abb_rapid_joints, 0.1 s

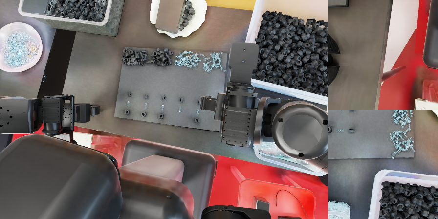R joints 49 -101 -50 -149 -164 24 -75, 271 -214 181, 20 2 -98, 6 -100 -1, 94. L joints -102 77 -147 -152 -55 5 -68, 196 218 16, 18 2 -98, -13 99 0, 15. Camera 181 -170 850, 7 18 -98, 19 -97 -16
T_ROB_R: MoveAbsJ [48.9,-100.7,-50.0,-149.0,-163.9,24.2,-74.6], vmax, fine, tool0;
T_ROB_R: g_MoveTo 94.4;
T_ROB_L: MoveAbsJ [-101.7,77.0,-146.7,-152.1,-55.3,5.2,-68.3], vmax, fine, tool0;
T_ROB_L: g_MoveTo 15.3;

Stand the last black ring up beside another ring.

T_ROB_L: g_MoveTo 7.8;
